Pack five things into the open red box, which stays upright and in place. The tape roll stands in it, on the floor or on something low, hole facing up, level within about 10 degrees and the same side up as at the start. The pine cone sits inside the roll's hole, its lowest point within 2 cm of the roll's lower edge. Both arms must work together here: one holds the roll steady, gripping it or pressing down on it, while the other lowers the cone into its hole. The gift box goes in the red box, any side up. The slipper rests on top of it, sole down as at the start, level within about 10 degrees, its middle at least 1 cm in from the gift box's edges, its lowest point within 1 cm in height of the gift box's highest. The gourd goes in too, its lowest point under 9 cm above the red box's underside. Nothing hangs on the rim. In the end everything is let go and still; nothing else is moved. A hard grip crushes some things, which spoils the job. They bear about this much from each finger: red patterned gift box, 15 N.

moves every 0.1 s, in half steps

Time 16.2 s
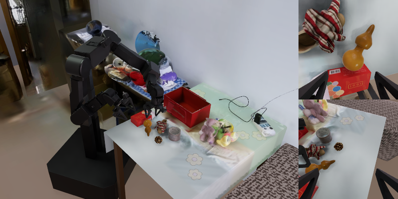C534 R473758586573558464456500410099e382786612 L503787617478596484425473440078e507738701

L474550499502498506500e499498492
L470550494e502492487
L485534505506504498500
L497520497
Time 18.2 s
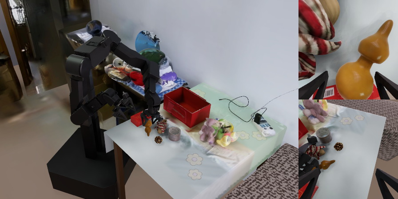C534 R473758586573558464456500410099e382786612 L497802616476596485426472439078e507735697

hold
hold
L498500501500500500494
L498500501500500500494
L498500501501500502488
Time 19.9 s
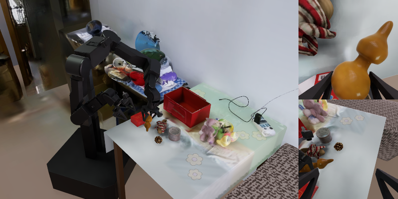C534 R473758586573558464456500410099e382786612 L496793616475596487425472440059e509730698

L568430569511496500500e538418552
L577432576513494500500e536408553
L584432580515498495500
L576442581513498500500
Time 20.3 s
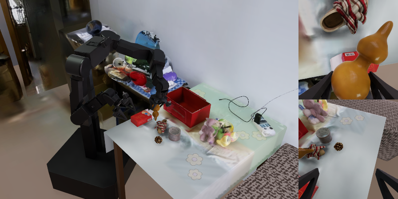C534 R473758586573558464456500410099e382786612 L511778631473596496427477436059e516713708

L572450582513496502500
L577450583513494502500e513422548
L583446583513494502500e509414543
L600446587515494495500
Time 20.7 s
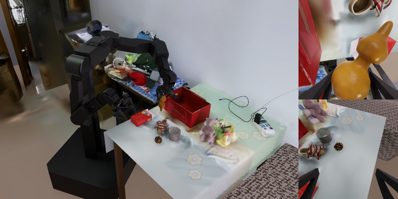C534 R473758586573558464456500410099e382786612 L522768646469595506426480436059e518700716

L593452587514490497500
L584462584508490499500
L583460583505492496500e494428536
L579464578501492497500e493440534
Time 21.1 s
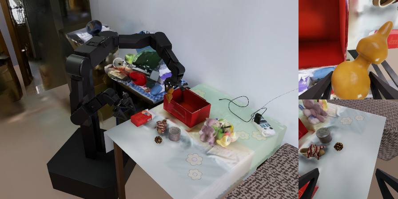C534 R473758586573558464456500410099e382786612 L535761660468594510427482435059e518689722

L576470575502492495500
L557496556501492497500
L541518543501492497500
L522518526502494499500e499490498
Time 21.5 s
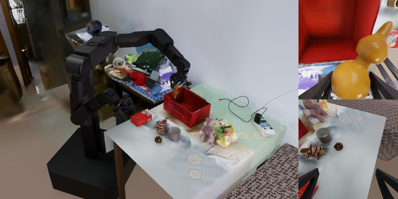C534 R473758586573558464456500410099e382786612 L543760667469595509428482433059e517685725

L511514519e499488498
L510502516
L515488505498496494500
L512490504
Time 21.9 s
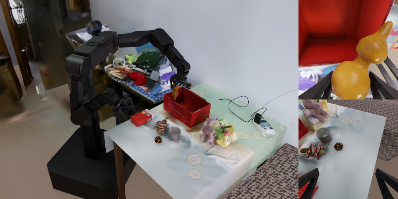C534 R473758586573558464456500410099e382786612 L543762669468594510428483432059e517685724

L510490505
L507492502
L505496502
L503498503
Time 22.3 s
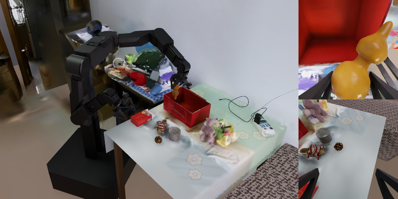C534 R473758586573558464456500410099e382786612 L544762669469595510428484432059e517684724

L503498503
L503498503
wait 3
L505512507
L508522510
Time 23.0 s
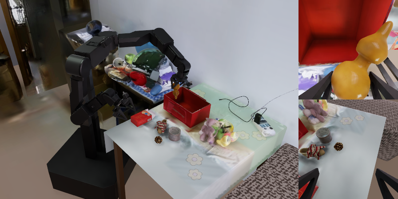C534 R473758586573558464456500410099e382786612 L545761669470595509428484432059e517684725

L506538511
L499552509e504514482
L489576506502500506500e506530475
L488586507506502506500
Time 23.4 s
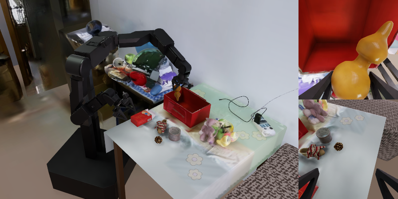C534 R473758586573558464456500410099e382786612 L548768672472596507429484431059e518686724

L488592496504502505500
L482592492504504505500
L483572495504502505500
L487560498
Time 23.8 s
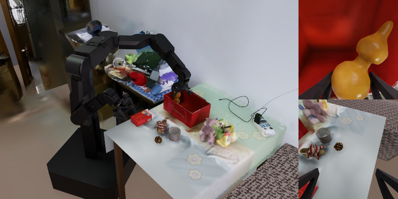C534 R473758586573558464456500410099e382786612 L547780672471595507429484431059e518694720

L490554495
L485554495
L481552494504504505500
L483540493504504505500
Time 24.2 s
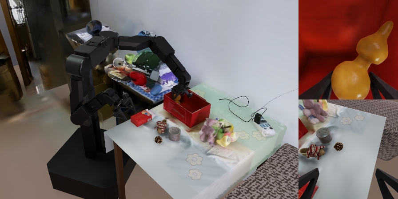C534 R473758586573558464456500410099e382786612 L548786672471595507429484431059e518697719

L485534495
L485534493
L483538495
L481540494
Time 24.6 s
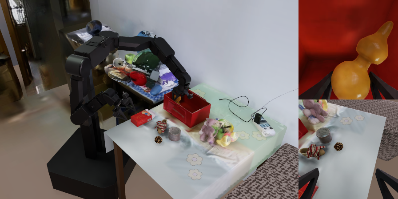C534 R473758586573558464456500410099e382786612 L548789672471595507429484431059e518699718

L481538494
L481534494
L483528493
L483524493
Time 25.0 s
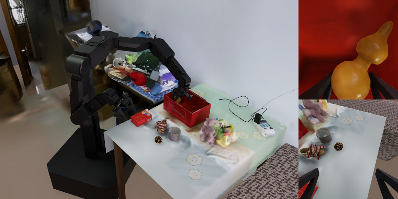C534 R473758586573558464456500410099e382786612 L548791672471595507430484431059e518701717

L483522493
L481522494
L481522494
L483518495
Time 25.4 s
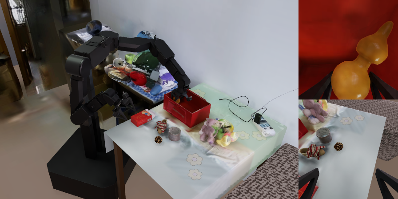C534 R473758586573558464456500410099e382786612 L546793671470595509429484432059e518702716

L492508496
hold
hold
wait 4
L500500500500500500520
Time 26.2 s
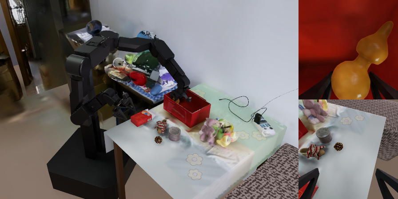C534 R473758586573558464456500410099e382786612 L546794671469595509429484432061e518703715

L500500500500500500520
L500500500500500500513
hold
hold
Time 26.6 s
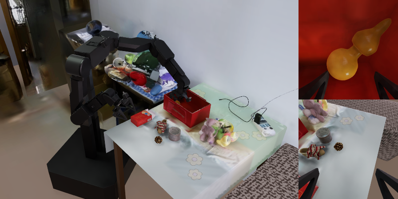C534 R473758586573558464456500410099e382786612 L546794671469595509429484432077e518703715

hold
hold
hold
L500478500
L501454502
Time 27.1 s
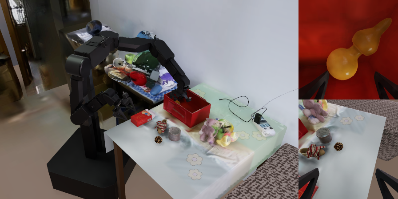C534 R473758586573558464456500410099e382786612 L545793671469595510429484432077e518701716

L503428501497500499500
L510404498494502496500
L513390500491500493500
L504388494489498493500
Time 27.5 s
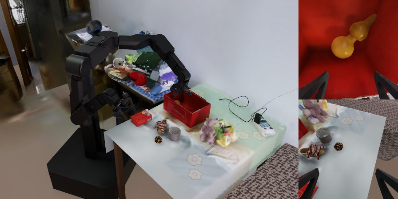C534 R473758586573558464456500410099e382786612 L547781671472595509428485432077e518694719

L486410484484520491500
L478436480482540485500
L469462484482548485500
L467470484480552486500
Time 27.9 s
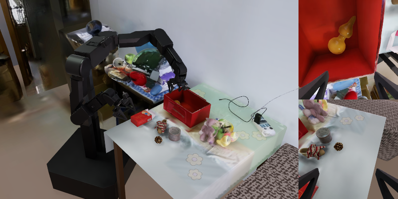C534 R473758586573558464456500410099e382786612 L543770666483598504412486455077e517685725

L467472484478552487500
L463472481477550489500
L458478477478550491500
L452482473476550492500
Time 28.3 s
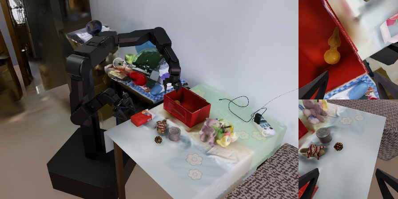C534 R473758586573558464456500410099e382786612 L537769663489599496401489488077e517684729

L442488468475552494500
L435494468476552498500
L423506464477552502500e502532512
L415516460478550504500e504544505
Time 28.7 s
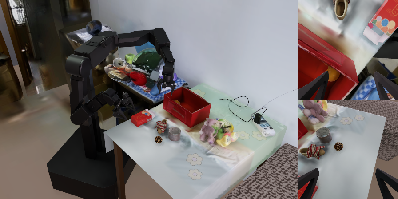C534 R473758586573558464456500410099e382786612 L525768654489598482405496531077e517687729

L396532453478550510500
L397532450479552508500
L390532438480550509500
L386534439483546511500
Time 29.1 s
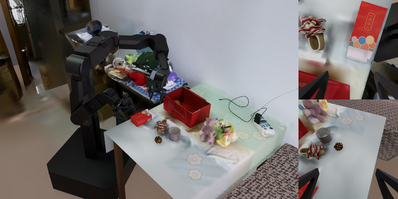C534 R473758586573558464456500410099e382786612 L508777645478594474421498561077e518696724

L402534453486538509500e500560460
L413528459489532510500e498558465
L429520464490522508500
L444516469493514505500
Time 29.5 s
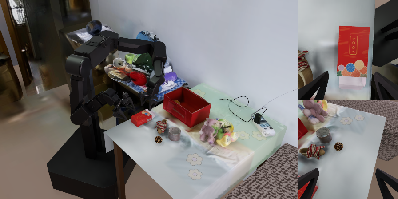C534 R473758586573558464456500410099e382786612 L494783638469591474434498575077e518706717

L470504483496508501500
L483496493
L493492498
L493492498
L493492498
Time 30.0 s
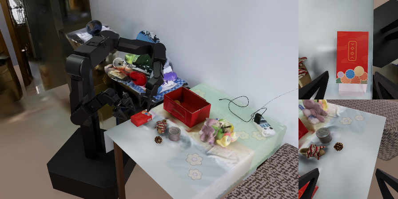C534 R473758586573558464456500410099e382786612 L491784636468591475437499577077e518708715

L493492498
L496494499
hold
hold
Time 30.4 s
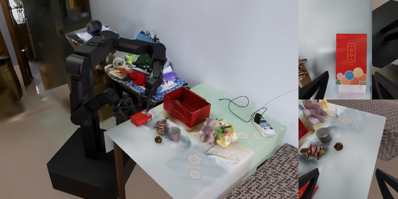C534 R473758586573558464456500410099e382786612 L490784636467591474437499578077e518708715

hold
hold
L499510498500500500519
L496522495498500501519
L494532496500500500510
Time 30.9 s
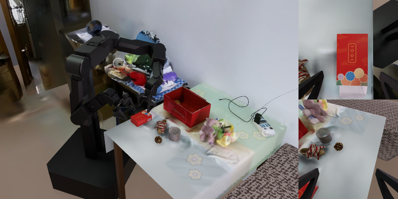C534 R473758586573558464456500410099e382786612 L489785636467591473438500578094e518708715

L488540496
L491540493
L495540491
L496542495
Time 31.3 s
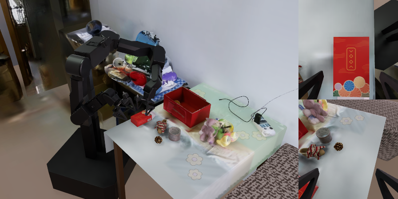C534 R473758586573558464456500410099e382786612 L487790634467590473438501579095e517713713

L496544495
L497532499
L499530498
L501530497
